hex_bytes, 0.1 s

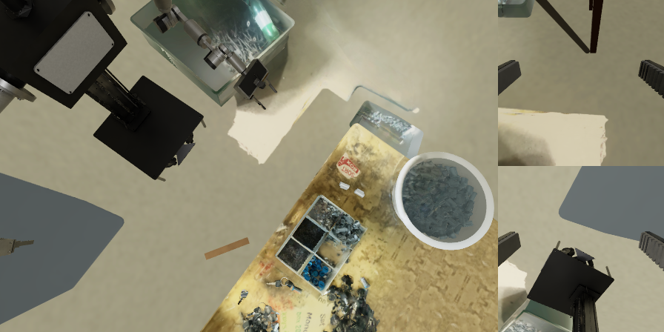R -764 879 -88, 0 100 0, -100 0 7, 92. L 96 1157 534, 64 65 -40, -55 2 -83, 92. Base. Head 0 28. Camera 972, 0 98 18, 100 0 0

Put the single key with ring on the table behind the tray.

80080080080080080000080080080080080080000083D80F804800800
